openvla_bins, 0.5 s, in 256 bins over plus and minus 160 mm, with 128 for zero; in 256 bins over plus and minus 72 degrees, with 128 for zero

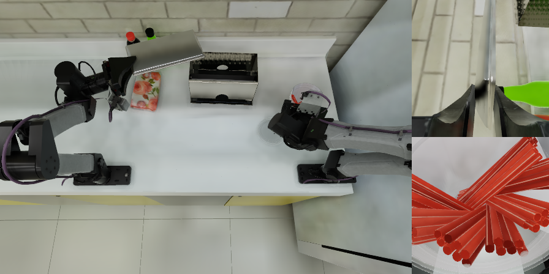R 337 -84 879, 31 -66 68, 95 24 -20, 83. L -229 -236 772, 94 -32 10, 3 35 94, 19. Camera 878, -1 -33 -94

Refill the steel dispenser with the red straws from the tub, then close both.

110 83 104 98 132 87 230 128 128 128 128 128 128 0
